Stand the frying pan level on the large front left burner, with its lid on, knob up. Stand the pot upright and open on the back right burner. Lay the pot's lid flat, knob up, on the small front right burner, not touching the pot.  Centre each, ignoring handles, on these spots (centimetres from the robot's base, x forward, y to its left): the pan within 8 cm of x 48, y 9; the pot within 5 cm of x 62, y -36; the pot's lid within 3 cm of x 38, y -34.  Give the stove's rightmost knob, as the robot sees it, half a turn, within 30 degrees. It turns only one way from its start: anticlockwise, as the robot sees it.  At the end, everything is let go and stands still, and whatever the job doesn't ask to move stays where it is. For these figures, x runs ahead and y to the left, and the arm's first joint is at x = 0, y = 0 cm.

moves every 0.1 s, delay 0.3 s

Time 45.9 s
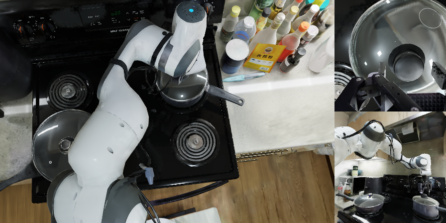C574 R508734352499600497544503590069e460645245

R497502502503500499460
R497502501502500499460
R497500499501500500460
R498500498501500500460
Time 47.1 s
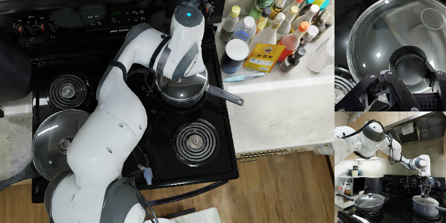C574 R507735353500600500544500590043e460644245

R500487499
R500478499
R500464499
R500451499
R501454498
R503463498
R505476497
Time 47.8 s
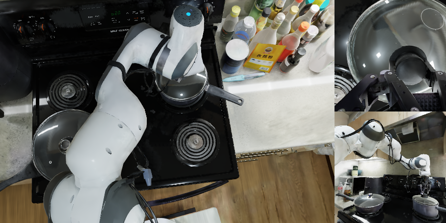C574 R507731353500600501543500590043e460643244

R507485497497502499490
R507488497497502498490
R508489498497502498490
R507489499498502498490
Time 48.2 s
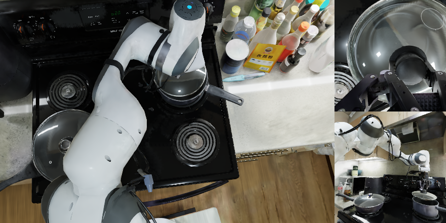C574 R505725353498600502542499591043e460641242

R506491501
R504495502
R502499502
R501502502
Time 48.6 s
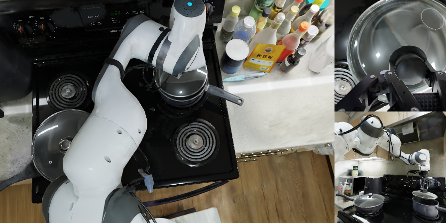C574 R507722352499600500544500590043e461641242

R500504501
R500504501
R500503501
hold
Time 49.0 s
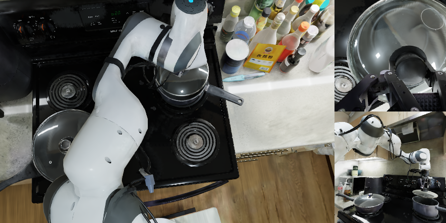C574 R507722353500600500544501590043e461641242

hold
hold
hold
hold
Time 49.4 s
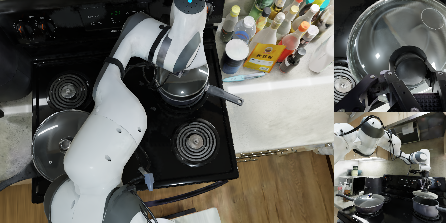C574 R508722353500600499544501590043e461641242

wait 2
R504500490501502500490
R508500479501504500490
R513501466501507501490
R514501455501509501490
R512501448501510501490
R510501444501510502490
R507501443501510502490
R506502443502509503490
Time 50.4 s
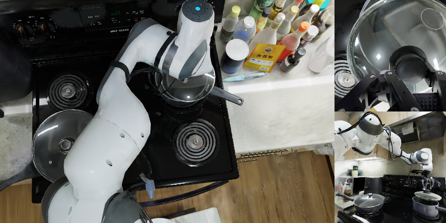C574 R516723343502600498553500585043e461636238

R506502444502509503490
R506502444503509503490
R506502445503510502490
R505503446503509502490
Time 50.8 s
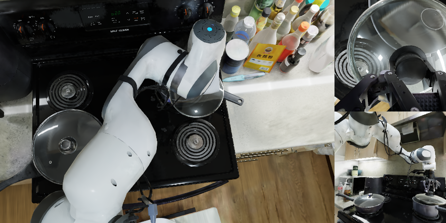C574 R521723331502600497560501580043e461630230

R503504447503509503490
R500504451503508503490
R496511455504507503490
R493518457504506503490
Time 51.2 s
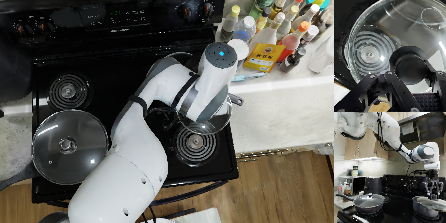C574 R528724316503600497569500573043e464623221

R485530465504504504490
R479538472504502504490
R479529483504500503490
R478531487503500502490
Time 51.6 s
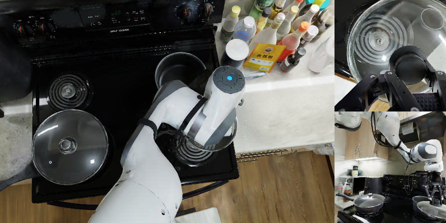C574 R530728303502600497574501567043e468619212

R478532490503499502490
R481526493504499502490
R482527494504500502490
R484526495504500502490
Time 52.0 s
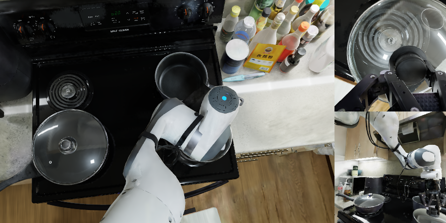C574 R527738298501600496574501567043e469618210

R485525496504500502490
R487523496503499502490
R491520497503499501490
R494517499503498501490
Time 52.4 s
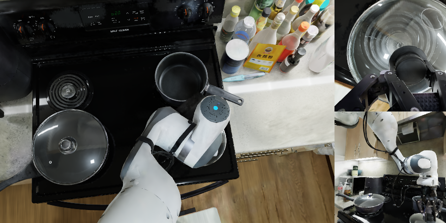C574 R523745295501600497575501566043e468618211

R496515500503498501490
R497512500503498502490
R498511500503498502490
R498511501503498502490
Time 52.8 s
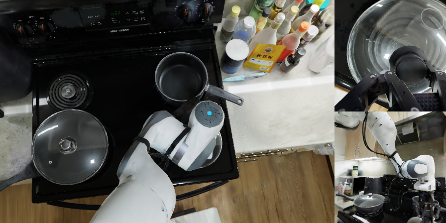C574 R521750294501600497575501566043e466619213

R498512501503498502490
R498509501503498501490
R499507501503498501490
R498504501503499501490
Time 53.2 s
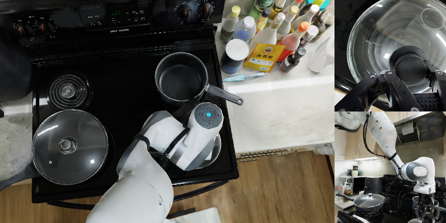C574 R521753294501600497575501566043e465620215

R498503501503499502490
R498502501503499502490
R498502501503498502490
R498502500503498501490
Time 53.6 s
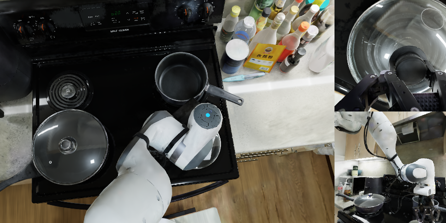C574 R521754294501600497575501566043e465621216

R498501500
R498500499
R497499500
R497499499
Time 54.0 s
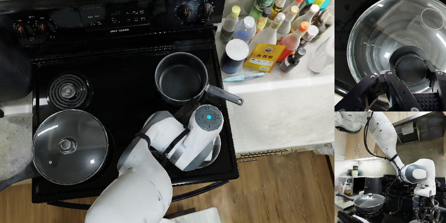C574 R521755294500600499574500567043e465621216

R497499499
R497499499
R498500499
hold
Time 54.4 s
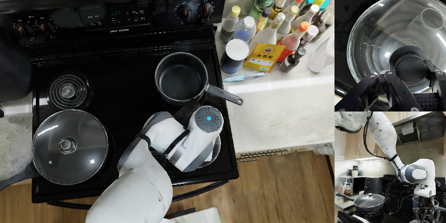C574 R521755294500600500574500567043e465621216

hold
hold
hold
R501500500499501500522
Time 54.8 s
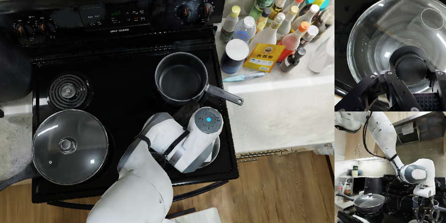C574 R521755294500600500574500567043e465620216

R501500500499501500522
R500500500499501500522
R500500500499501500515
R500500500499501500505
hold
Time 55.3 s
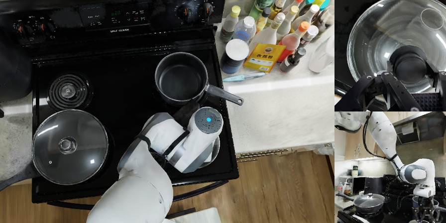C574 R521755294500600500574500567060e465620215

hold
hold
hold
hold
hold
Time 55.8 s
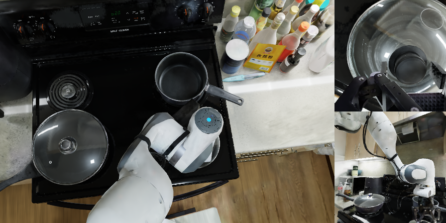C574 R521755294500600500574500567065e466620215

hold
R501488500
R501477500
R503459509503500500500
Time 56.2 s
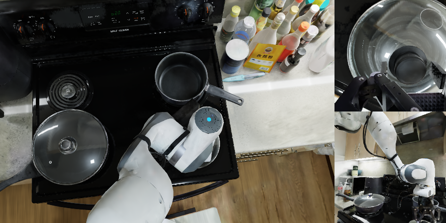C574 R520755294499600500575500566065e466620215

R502444517507502502500
R501441535513505504500
R502443548517507505500
R503449557520508506500
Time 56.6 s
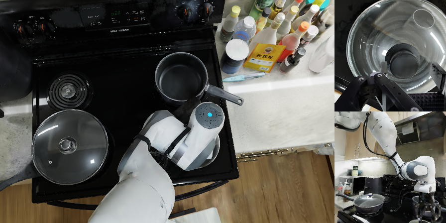C574 R522747297501600501576499566065e467619212

R504455562521509506500
R506464559519508505500
R508472554518506503500
R511480548516505501500
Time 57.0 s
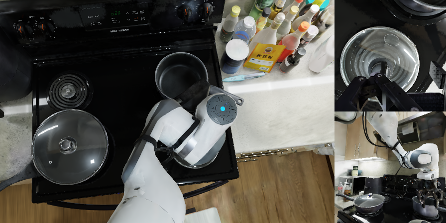C574 R522730313495598520582493557065e471617207

R512484546516505501500
R513486547517506501500
R513489540514505500500
R514491542516506502494
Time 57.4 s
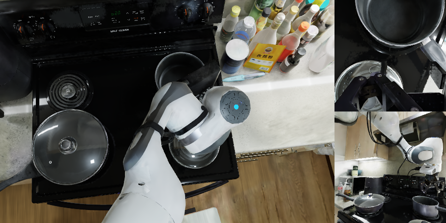C574 R523719329489591540587489548065e470618210

R514491544518507503494
R513496534514505501500
R514498534515505502500
R514498537517506504500
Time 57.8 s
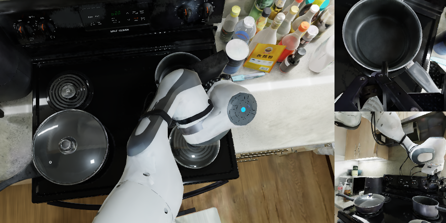C574 R523714339486583554591489541058e469620214

R515497543521508505494
R517497545521509506494
R517499546521509506492
R516500546521509507500
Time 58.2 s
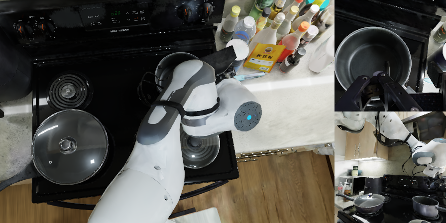C574 R524709350482570569594491534057e470622219

R513505533514507504500
R513507530512506503500
R512507528511506503500
R511506527512506503500
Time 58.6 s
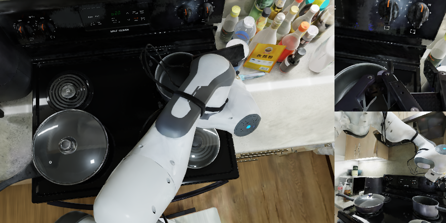C574 R527704364483549585597495523049e471626225

R510511519508504501500
R510514516506504501493
R510514514505504501493
R509514513505504501495
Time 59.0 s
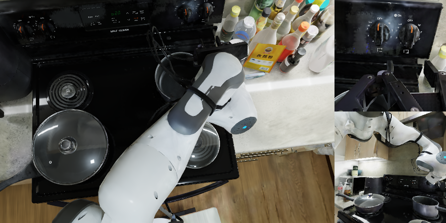C574 R528701371483537591598498519048e472629229

R509515511504504500500
R509517510503504500500
R508517509502504499500
R508518509502503499500
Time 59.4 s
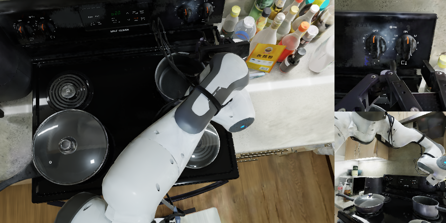C574 R528699375484530594599500517042e473631232

R507518508502503499500
R507519505501503499500
R507521502499503498500
R507521500498502498500
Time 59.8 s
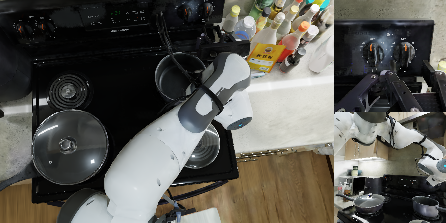C574 R529698378485525596599502515042e473632233

R506521499497502497500
R506521498497502498500
R506522498497502498500
R505520498497502498500
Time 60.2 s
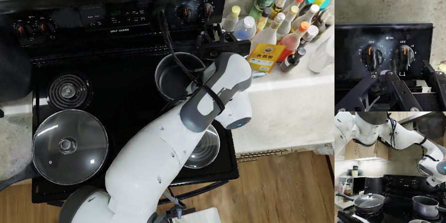C574 R529698379485523596599502515042e473633234

R504515499498502498500
R503508499
R502501499
R501497499
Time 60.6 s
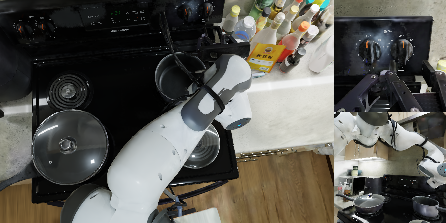C574 R530703379486525596599501514042e473634235

R501496500
R499496499
R499497499
R498498499
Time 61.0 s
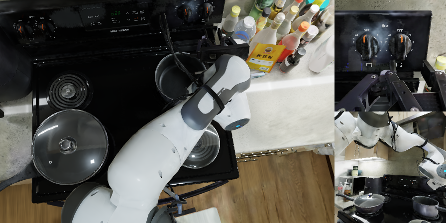C574 R531704379487526596599500513042e473635236

R498498498
R497500507
R496503515
R495506526
R496510533
R498514535
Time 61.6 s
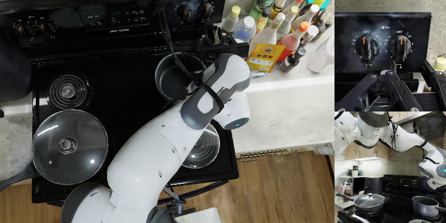C574 R530703380488526596599500513042e473635237

R500516532
R502515529
R504513525
R504511522
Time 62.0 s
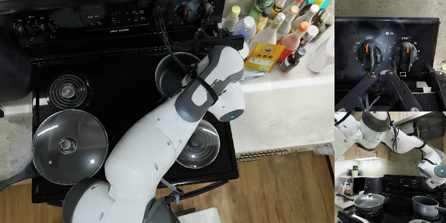C574 R527704388487525596599499513042e473639240

R504509517
R504509516
R503508515
R502509515
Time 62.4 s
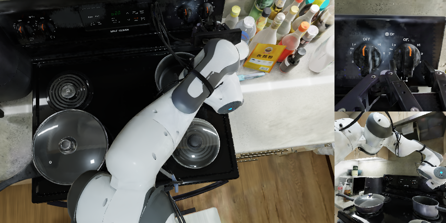C574 R527705392488525596599499513042e473643244

R502510515
R502510513
R502509511
R502508508
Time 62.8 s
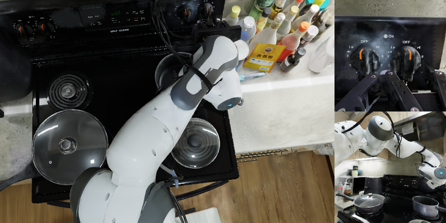C574 R527706394488525596599499513042e473645245

R502507507
R502507506
R502507505
R502507504
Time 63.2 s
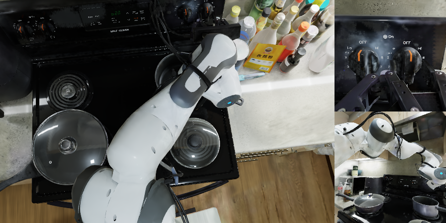C574 R527706396488525596599499513042e473647246

R501506503
R500503502
hold
hold
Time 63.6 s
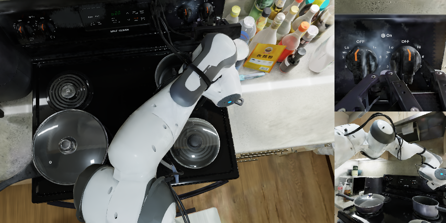C574 R528708397488526596599501512042e474648247

R499498499
R499499499
hold
hold
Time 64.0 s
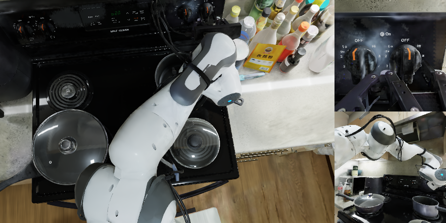C574 R528708397488526596599501512042e474649248

R499500498500500500460
R499500498500500500460
R499500498500500500461
R499500498500500500472
R500500498500500500482
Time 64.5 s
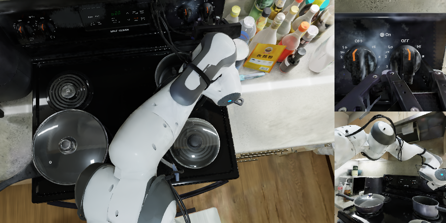C574 R528708397488526596599501512028e474649248

R501499498500500500484
R501499498500500500484
R501499498500500500484
R501499498
